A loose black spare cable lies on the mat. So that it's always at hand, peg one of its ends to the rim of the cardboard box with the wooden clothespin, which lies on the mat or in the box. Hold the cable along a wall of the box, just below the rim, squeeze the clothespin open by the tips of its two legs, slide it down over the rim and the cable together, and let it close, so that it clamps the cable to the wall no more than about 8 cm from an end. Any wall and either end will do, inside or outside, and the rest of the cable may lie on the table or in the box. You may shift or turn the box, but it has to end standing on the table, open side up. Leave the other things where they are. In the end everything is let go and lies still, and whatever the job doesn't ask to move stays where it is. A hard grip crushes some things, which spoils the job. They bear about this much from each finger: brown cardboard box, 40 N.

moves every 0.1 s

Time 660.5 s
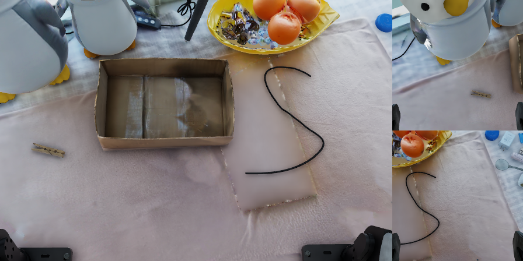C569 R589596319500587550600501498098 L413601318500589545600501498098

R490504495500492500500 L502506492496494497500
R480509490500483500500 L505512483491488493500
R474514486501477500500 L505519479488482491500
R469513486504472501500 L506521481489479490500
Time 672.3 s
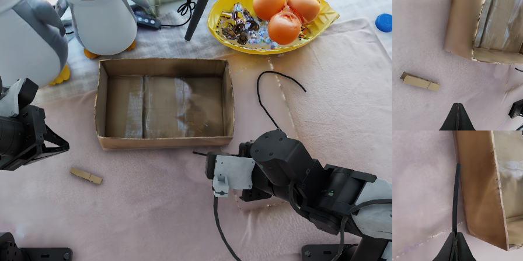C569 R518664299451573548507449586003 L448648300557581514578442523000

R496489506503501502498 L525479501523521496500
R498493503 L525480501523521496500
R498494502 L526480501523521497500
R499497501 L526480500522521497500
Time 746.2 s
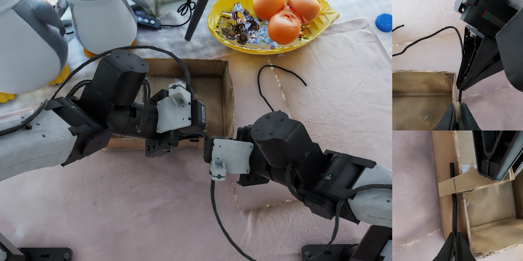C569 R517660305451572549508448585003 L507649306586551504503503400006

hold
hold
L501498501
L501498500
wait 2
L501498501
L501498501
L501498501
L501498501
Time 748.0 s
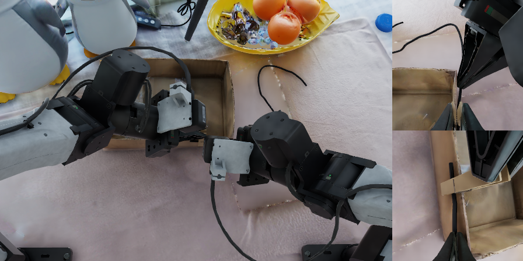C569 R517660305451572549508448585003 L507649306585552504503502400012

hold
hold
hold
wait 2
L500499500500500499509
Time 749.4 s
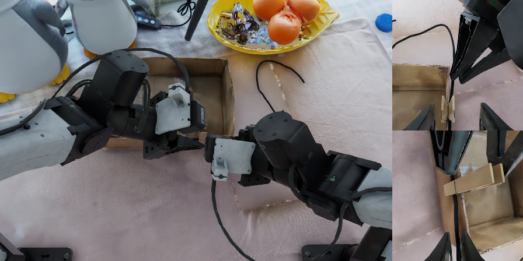C569 R518658304450571550509448585011 L505649305584553502503499400039

R512487483 L479471503503501498507
R514478484500500499515 L475465503504501497516
R513472488501500500515 L472463502504502497513
R510466494501500501524 L470462501504502497520
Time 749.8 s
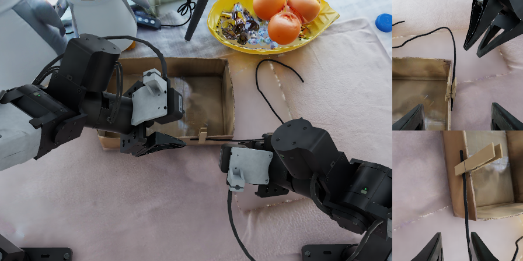C569 R524653299452574548508449586030 L496640305584554503505497400060

R506459499503500502518 L470461502505503497514
R503465501503499502525 L482472501506503497507
R502474502502499501517 L493482501506503497500
R501483501501499500508 L498494499504503498500
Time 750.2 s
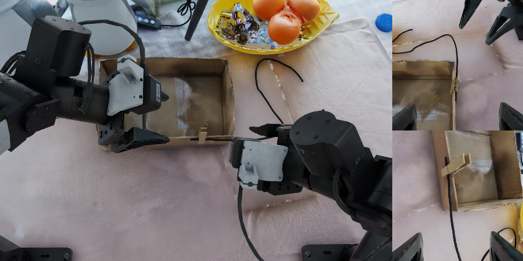C569 R526644298452572549510448585058 L491632306586552503504500400070

R500486500 L498497500
R500486500 L497498500
R500486501 L497498500
R500486501 L498498500
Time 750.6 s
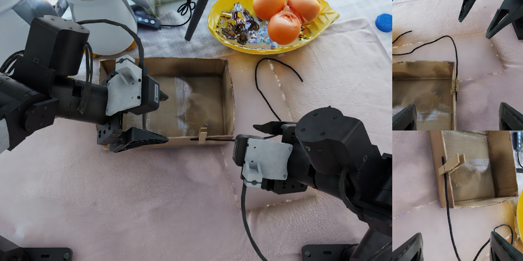C569 R527641298453573550510448585059 L490632306586551503503501400070

R499488500501497501500 L499498500
R498491500501497501500
R497493499501497501500
R497495499
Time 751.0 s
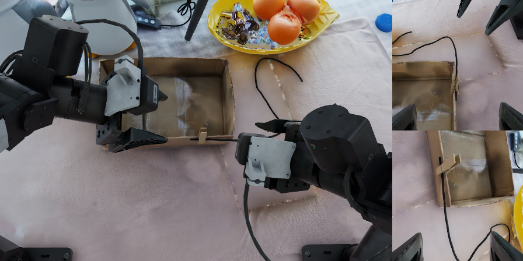C569 R528640298452572550510448585059 L490631306586551503502502400070

R497495499
R497496499
R497496500
R498497500
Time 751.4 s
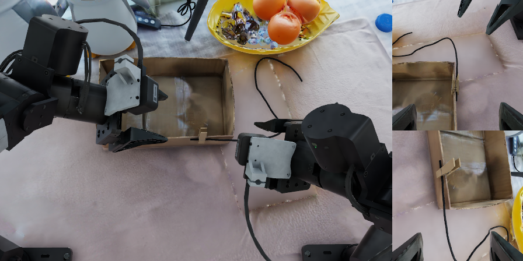C569 R527639298451572550509447585059 L490631306586551503502502400070

hold
hold
hold
hold
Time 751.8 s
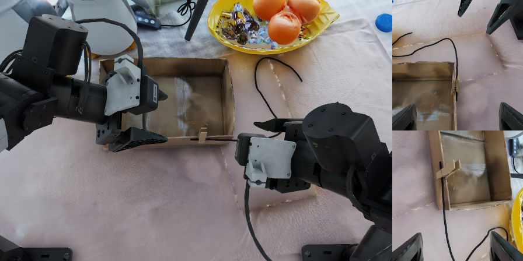C569 R527638298450571549508447585059 L490631306586551503502502400070

hold
hold
hold
hold
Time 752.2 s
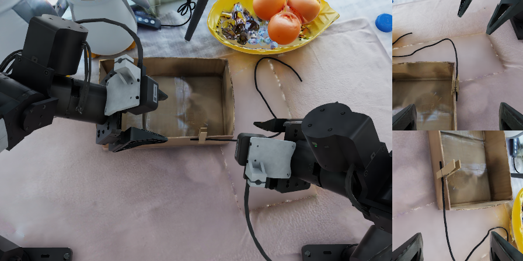C569 R527638298451572549508447585059 L490631306586551503502502400070

hold
hold
hold
hold
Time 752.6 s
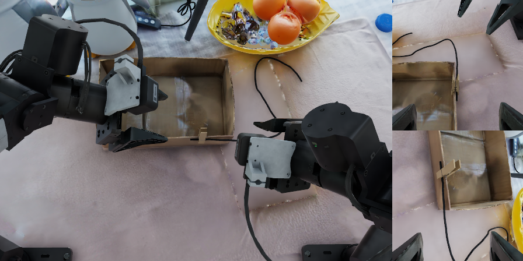C569 R527638298451572549508447585059 L490631306586551503502502400070

hold
hold
hold
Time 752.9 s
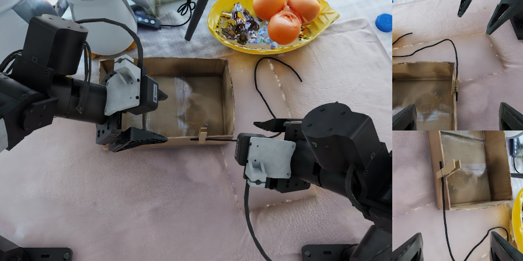C569 R527638298451572549508447585059 L490631306586551503502502400070

hold
hold
hold
hold
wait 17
done
